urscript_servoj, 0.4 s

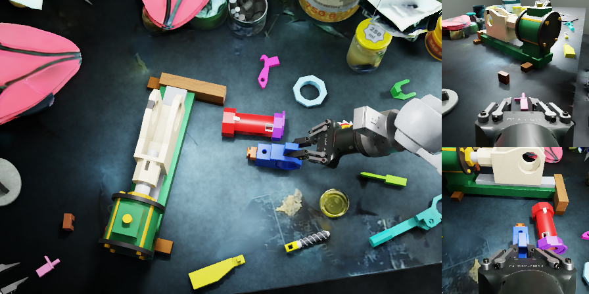R joints -42 26 -21 96 32 -15 -42, 429 -186 77, 25 67 -70, 93 -36 -1, 14. L joints 47 -6 48 -74 -58 -44 49, 319 373 57, 32 -81 -49, -94 -35 -3, 31. Camera 91 33 1278, 30 -7 -95, -23 -97 0
servoj([-0.7415, 0.4603, -0.3584, 1.6751, 0.5522, -0.2570, -0.7388]) # right
rq_move(220) # right
servoj([0.8164, -0.1067, 0.8412, -1.2920, -1.0167, -0.7683, 0.8468]) # left
rq_move(177) # left

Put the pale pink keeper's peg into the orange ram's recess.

rq_move(255) # right
servoj([1.1575, -0.1945, 0.4932, -1.1613, -1.0566, -0.8123, 0.9642]) # left
rq_move(176) # left
